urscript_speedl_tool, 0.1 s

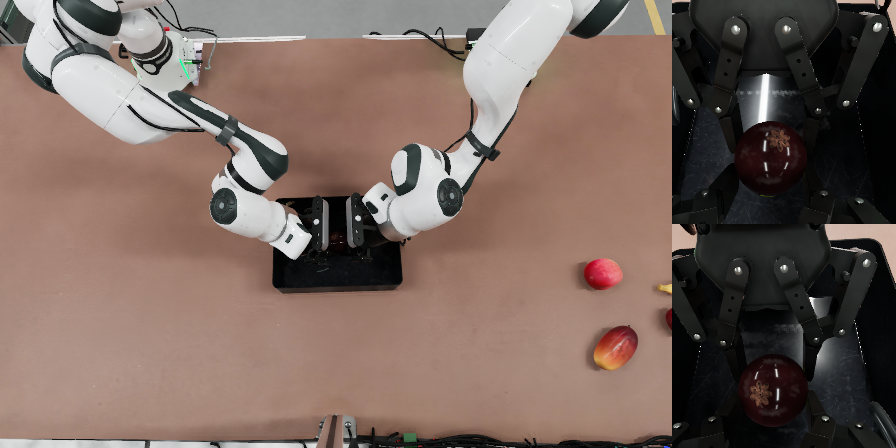R -30 987 293, 56 83 3, 1 3 -100, 57. L 4 988 294, -55 84 0, -3 -2 100, 57. Camera 1064, -2 94 33, 100 2 0

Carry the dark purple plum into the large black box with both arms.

speedl(in_tool([-0.038, -0.003, 0.037, 0.01, -0.03, 0.01]), a=5) # right
rq_move(205) # right
speedl(in_tool([-0.038, 0.001, 0.043, -0.01, 0.02, -0.01]), a=5) # left
rq_move(204) # left
